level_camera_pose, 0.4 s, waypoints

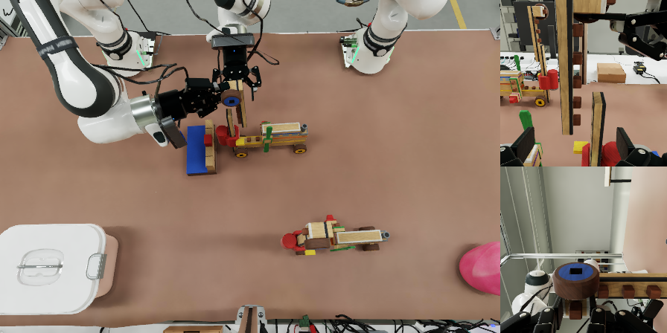R -74 552 415, 95 -2 31, 2 100 -1, 31. L -52 685 471, 6 31 -95, -100 0 -6, 90. Camera 933, -2 94 35, 100 2 0
R481638354595498531502600499031 L487671368506531405400500494090

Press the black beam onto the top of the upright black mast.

R481639355595499531501600499000 L487671368506531405400500494089
